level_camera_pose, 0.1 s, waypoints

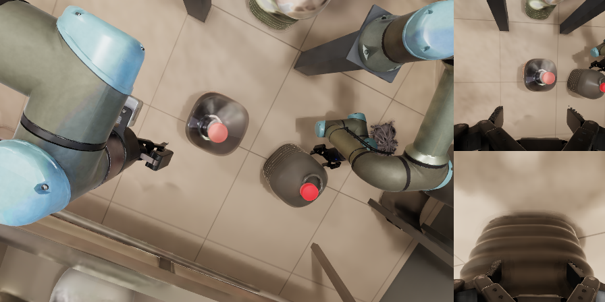R 530 1382 -368, -41 82 -39, 70 1 -72, 87. L -140 543 -96, 10 99 -5, 90 -12 -42, 87. Camera 1531, 4 97 -22, 100 -5 0
R632845158459582461570501428087 L465636226510599495590488458087

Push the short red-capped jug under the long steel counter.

R630844156458582460570500428088 L465636226510599495590488457087
